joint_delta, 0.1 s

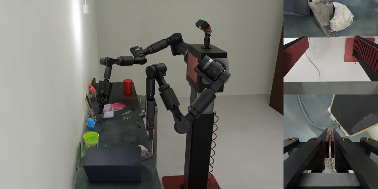R joints -18 83 72 -35 42 78 -23, 661 -2 67, 21 29 -93, 80 -60 0, 3. L joints 50 71 -95 -113 -47 143 -49, 376 471 121, 1 2 -100, -1 -100 -2, 86. Camera 548 1776 839, -9 -93 -34, -100 10 0

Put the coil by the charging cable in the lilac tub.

R503492498480503517511497
